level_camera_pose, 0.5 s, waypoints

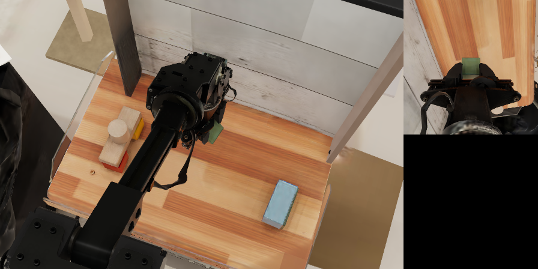R 7 671 272, 2 100 2, -54 3 -84, 28. Camera 782, 0 93 36, 100 0 0
R502668318502600502446503416028

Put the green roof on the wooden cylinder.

R483666319501600501444502417000
